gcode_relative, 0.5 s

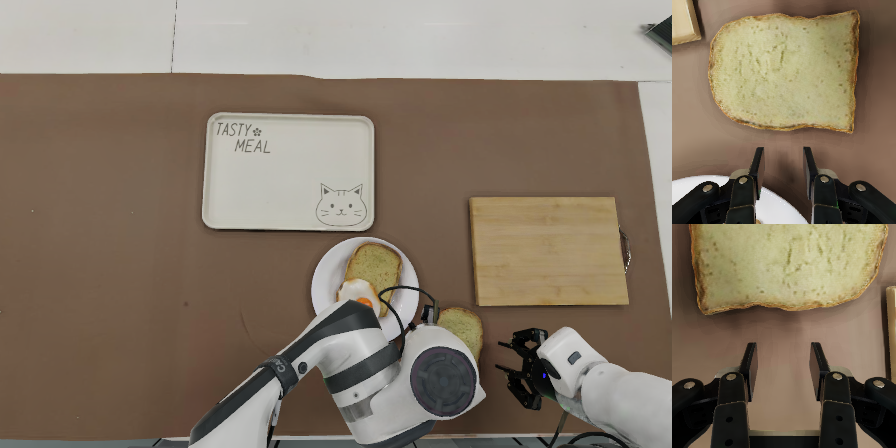R 317 -349 46, 3 16 -99, 98 -19 0, 41. L 351 -188 44, -4 -20 -98, -98 19 0, 36. Camera 471 3 757, 15 -2 -99, 1 -100 2

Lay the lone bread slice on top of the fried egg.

T1 G91 G1 X-0.3 Y0.6 Z0.0 A0.0 B0.1 C0.1 S40.0
T2 G91 G1 X0.0 Y0.3 Z0.3 A0.0 B0.0 C0.0 S36.1
